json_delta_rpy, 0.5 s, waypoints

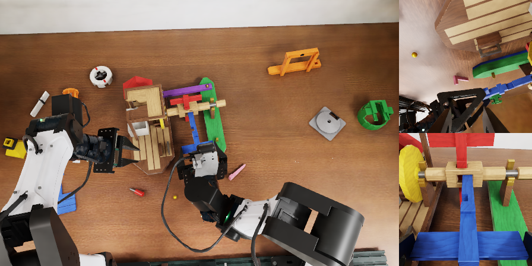R 304 20 96, 94 15 -32, 16 -99 0, 84. L 278 178 140, 9 -64 -76, 97 -10 20, 26. Camera 19 32 914, 37 -2 -93, -4 -100 0

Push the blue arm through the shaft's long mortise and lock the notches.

{"right": {"position": {"x": 14.6, "y": 2.3, "z": 0.9}, "rotation": {"roll": 0.1, "pitch": 1.1, "yaw": 0.5}, "grip": 0.86}, "left": {"position": {"x": 0.1, "y": 0.2, "z": 0.0}, "rotation": {"roll": 0.1, "pitch": 0.0, "yaw": 0.0}, "grip": 0.28}}
